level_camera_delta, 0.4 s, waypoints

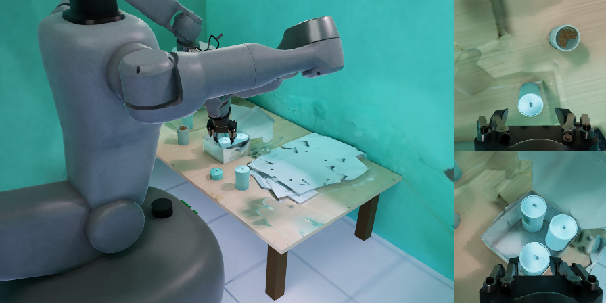R -11 690 1245, 8 86 50, 99 0 -16, 41. L -152 651 1479, -7 98 16, -90 0 -44, 69. Camera 755, 0 50 86, 100 1 0

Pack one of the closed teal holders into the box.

R497505497500500500459 L500500500500500500499
